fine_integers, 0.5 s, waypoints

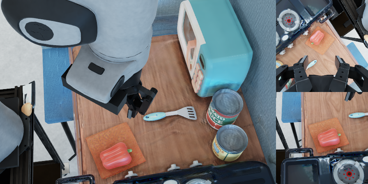R 287 -59 210, -8 0 -100, -78 62 6, 58. Camera 279 -365 790, 8 48 -87, 99 -16 0
28672,-5943,20950,13439,-27621,-563,5801

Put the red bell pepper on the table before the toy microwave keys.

26948,-9317,10084,4308,-30198,-649,5800
